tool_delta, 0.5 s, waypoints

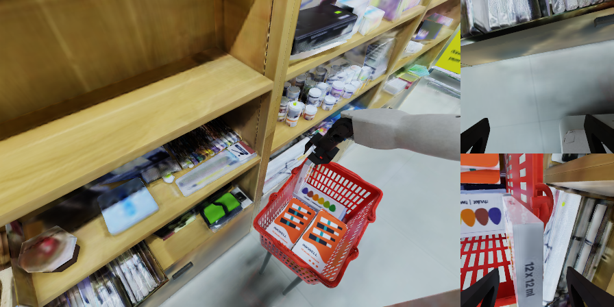R 330 712 574, -25 96 11, -72 -26 64, 61. L -292 921 -40, -33 87 37, 86 12 49, 83. Base. Head -34 50. Camera 372, 0 77 64, 100 0 0

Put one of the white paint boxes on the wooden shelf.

R501462507499499499478 L500500500500500500499 B500500500
